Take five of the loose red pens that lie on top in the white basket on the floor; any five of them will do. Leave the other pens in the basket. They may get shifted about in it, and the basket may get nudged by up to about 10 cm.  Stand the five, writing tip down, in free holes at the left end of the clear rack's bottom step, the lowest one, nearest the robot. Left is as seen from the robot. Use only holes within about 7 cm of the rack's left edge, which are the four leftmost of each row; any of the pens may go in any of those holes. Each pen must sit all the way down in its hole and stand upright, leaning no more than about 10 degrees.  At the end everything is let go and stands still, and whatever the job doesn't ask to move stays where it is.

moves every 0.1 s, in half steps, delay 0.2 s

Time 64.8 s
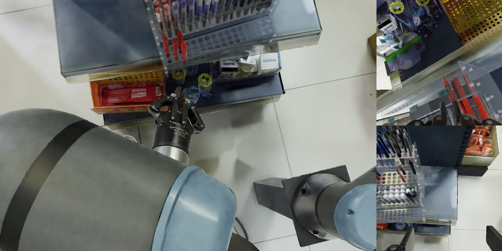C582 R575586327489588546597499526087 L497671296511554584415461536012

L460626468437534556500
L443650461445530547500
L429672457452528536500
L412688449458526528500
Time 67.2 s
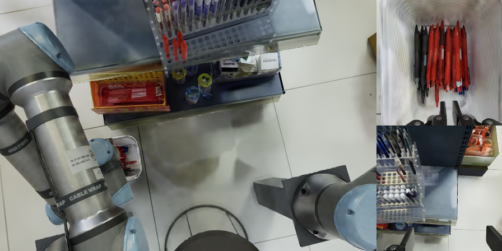C582 R575586327489588546597499526087 L434778261490599498480500598012

hold
hold
hold
hold
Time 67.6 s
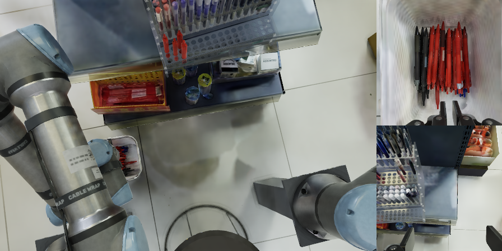C582 R575586327489588546597499526087 L433779260490599498480500598012

hold
L503518505503500494500
L505538507504502488500
L510570512511502477500
L514596514515504466500
L514610514517504466500
L512616512517502468500
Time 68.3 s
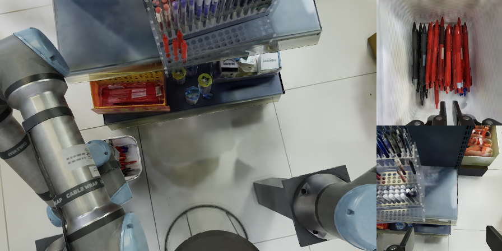C582 R575586327489588546597499526087 L434784261496600501481499598012

L511608510511502477500
L507598507508500485500
L506580503503500490500
L504564503
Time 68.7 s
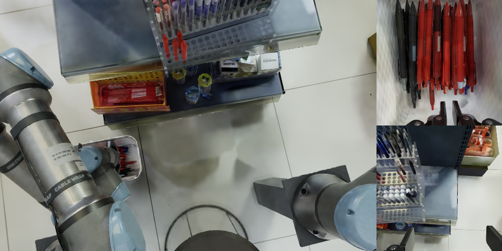C582 R575586327489588546597499526087 L435796262507600506482495598012

L502544500
L502526500
L502514500
L502506500
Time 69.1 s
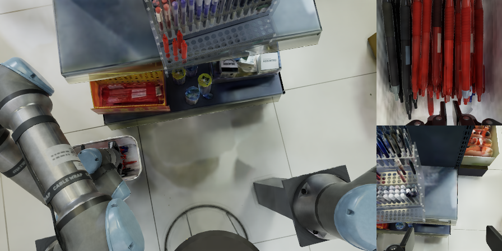C582 R575586327489588546597499526087 L435805263510599507481495598012

hold
hold
hold
hold
